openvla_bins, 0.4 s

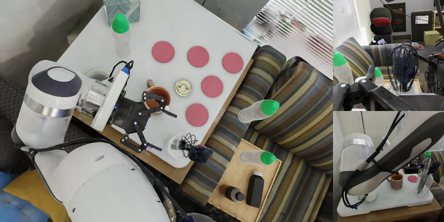R 7 57 601, 90 42 12, -41 91 -11, 88. Camera 852, 14 -17 -97

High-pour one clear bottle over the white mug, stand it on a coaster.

100 96 132 135 106 84 255
